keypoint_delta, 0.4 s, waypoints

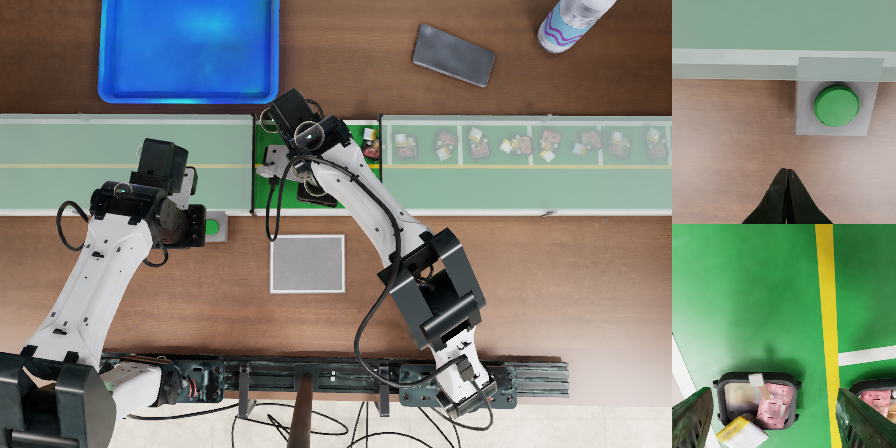R -6 938 194, 0 100 2, 17 -2 98, 58. L -233 907 97, 0 100 -3, 100 0 0, 0. Camera 998, 2 99 12, 100 -2 0

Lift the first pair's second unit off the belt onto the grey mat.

R534447527482499498518500497 L500499500499500501499500501
